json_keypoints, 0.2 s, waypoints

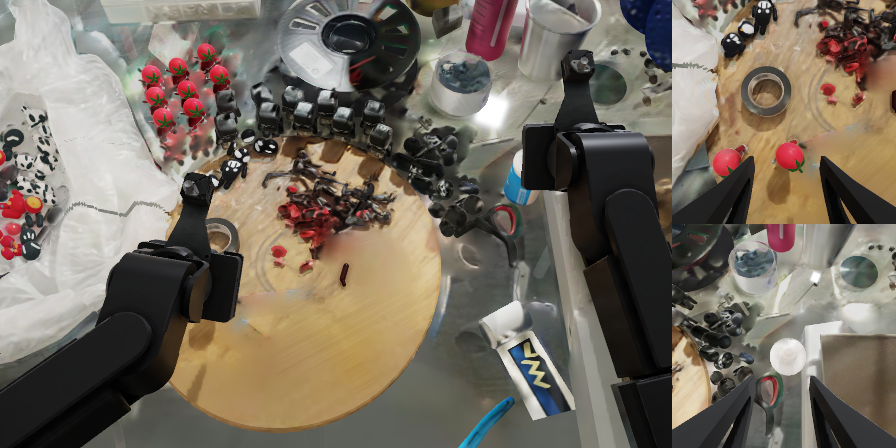R 602 -166 141, 64 6 -77, 8 -100 -1, 41. L 449 206 97, 51 -7 -85, -13 -99 0, 50. Camera 100 48 820, 50 3 -86, 5 -100 0
{"right": {"points": [525.7, -173.5, 232.9, 599.9, -135.8, 141.1, 605.0, -197.0, 140.6]}, "left": {"points": [387.0, 214.2, 199.6, 444.2, 171.5, 97.0, 453.4, 240.4, 97.0]}}

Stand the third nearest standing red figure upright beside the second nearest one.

{"right": {"points": [525.7, -173.6, 232.9, 599.8, -135.6, 141.1, 605.0, -197.2, 140.6]}, "left": {"points": [439.0, 232.9, 214.1, 507.6, 203.2, 115.7, 509.1, 262.0, 116.7]}}
